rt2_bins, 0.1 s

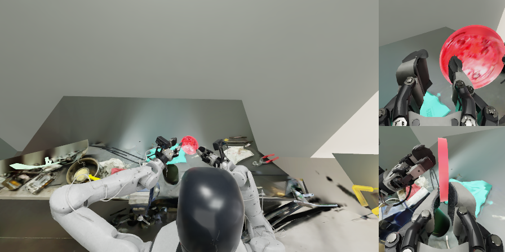R 476 -14 235, 59 80 -1, 72 -53 -45, 11. L 516 95 250, 81 -58 5, -59 -81 0, 26. Camera -56 41 1047, 66 -1 -75, 1 -100 2

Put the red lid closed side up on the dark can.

0 123 133 126 118 116 129 255 118 146 136 128 128 128 199
